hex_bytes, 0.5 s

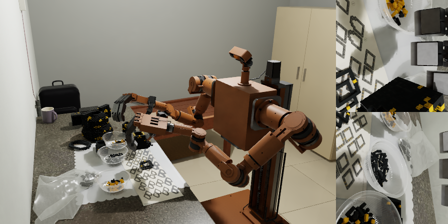R -184 663 1680, 3 84 -54, 98 -14 -15, 79, tips -131 -43 139, -182 -132 131, -160 -163 127, -135 -189 115. L -131 691 1482, -8 97 23, -74 10 -67, 42, tips -132 58 131, -152 122 126, -109 132 126, -85 156 115. Base. Head -9 43. Camera 868, 0 34 94, 100 0 0

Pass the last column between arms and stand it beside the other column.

51D934A1667191E7184FA800800800800800800800800800800800800800800800800800800A98800800800800800800800800800800800800800800800800800
